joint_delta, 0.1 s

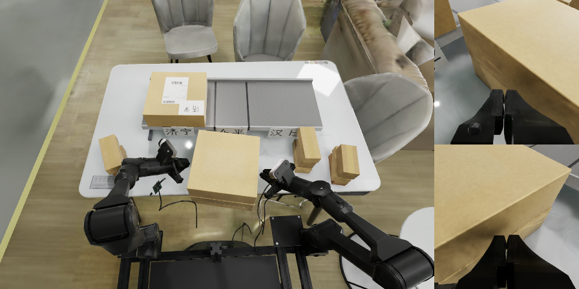R joints 22 54 -17 79 21 -93, 203 -126 141, 54 60 -58, 74 -68 -1, 0. L joints 11 77 -30 -73 57 115, 257 169 136, 39 -71 -58, -84 -54 10, 0. Camera -136 49 954, 50 0 -87, -1 -100 -1

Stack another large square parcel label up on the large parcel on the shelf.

R626536479631382455501 L413475515456441466500
